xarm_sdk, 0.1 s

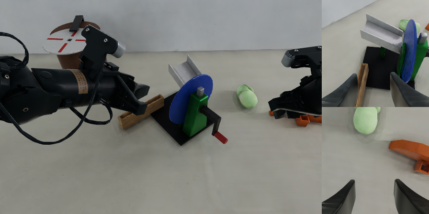R 337 -286 97, 41 9 -91, 18 -98 -2, 44. L 346 43 164, 65 -56 -52, -66 -75 -2, 37. Camera 8 -15 451, 69 2 -72, 1 -100 -1
right.set_servo_cartesian([337.3, -285.9, 97.3, -179.0, -24.6, 10.0])
right.set_gripper_position(378)
left.set_servo_cartesian([345.7, 43.4, 164.4, -178.1, -58.7, -43.0])
left.set_gripper_position(314)

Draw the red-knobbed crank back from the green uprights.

right.set_servo_cartesian([327.3, -256.4, 109.1, -179.2, -25.6, 17.6])
left.set_servo_cartesian([308.6, 24.1, 159.1, -179.6, -61.0, -48.1])
left.set_gripper_position(309)
